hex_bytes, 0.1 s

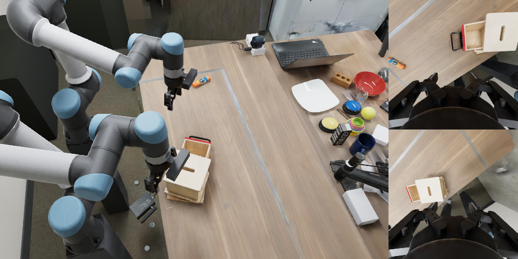R -100 899 449, 2 100 1, -46 2 -89, 85. L -82 978 836, -3 100 -6, -35 -7 -93, 85. Camera 1220, 0 82 58, 100 0 0

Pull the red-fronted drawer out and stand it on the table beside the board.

80080080080080080000194989F9137C58107AC000
